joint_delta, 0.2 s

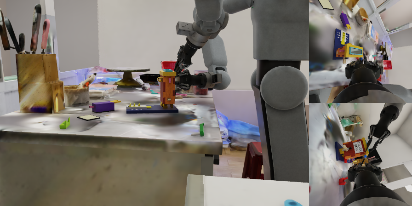R joints -172 -51 51 104 11 -14 88, 419 -117 117, 80 60 7, 9 -23 97, 20. L joints 166 47 -96 -128 -155 -31 -27, 375 -82 153, 45 -60 -66, 17 -67 73, 18. Camera 256 1110 236, 17 -97 -18, -99 -17 0

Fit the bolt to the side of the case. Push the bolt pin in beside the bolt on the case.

R500491490493506503497501 L461433505469513591513501
